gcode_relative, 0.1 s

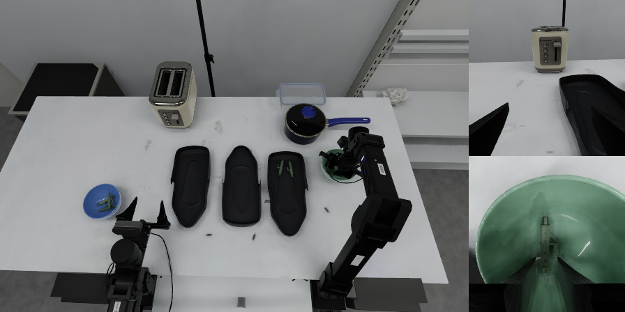R 394 -360 28, 6 16 -98, -45 -88 -17, 26. L 244 290 115, 99 -5 -11, -5 -100 1, 88. Camera 22 -22 914, 44 3 -90, 1 -100 -3

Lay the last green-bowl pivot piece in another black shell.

T1 G91 G1 X-0.3 Y0.2 Z0.5 A0.2 B0.0 C0.0 S0.0
